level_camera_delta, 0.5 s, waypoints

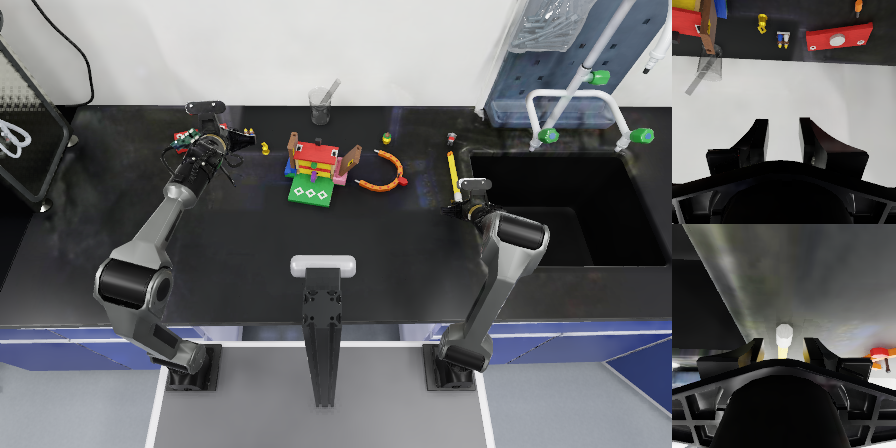R 384 997 645, 0 69 72, -100 3 -2, 40. L -250 738 664, -5 59 81, -100 2 -8, 29. Camera 1038, 2 87 50, 100 -2 0

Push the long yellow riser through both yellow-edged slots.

R500489509506503505501 L500500500501500500501
